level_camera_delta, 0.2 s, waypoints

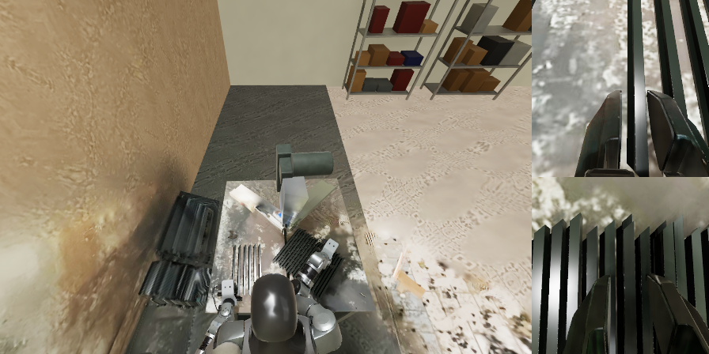R 272 1030 388, 39 81 44, 76 -1 -66, 23. L -187 1043 263, -4 59 81, 100 0 5, 18. Camera 1055, -2 75 66, 100 3 0

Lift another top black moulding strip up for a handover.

R497503501500499501501 L500500500500500500499
